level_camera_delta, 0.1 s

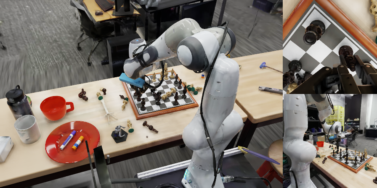R -13 891 1062, 2 100 1, -86 1 51, 21. Camera 965, 0 64 77, 100 0 0

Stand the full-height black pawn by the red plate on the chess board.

R498510501499500502479
